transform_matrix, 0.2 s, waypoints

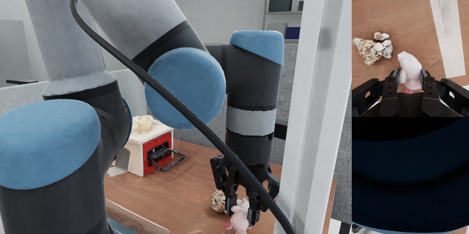R 245 -156 55, 0 1 -100, -21 -98 -1, 33. Camera -158 -280 354, 80 52 -30, 55 -84 0
matrix: 0.978 -0.209 -0.004 0.245 -0.209 -0.978 0.006 -0.156 -0.005 -0.005 -1.000 0.055; gripper: 0.033

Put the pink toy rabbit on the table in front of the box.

matrix: 0.978 -0.209 -0.003 0.245 -0.209 -0.978 0.005 -0.156 -0.004 -0.004 -1.000 0.076
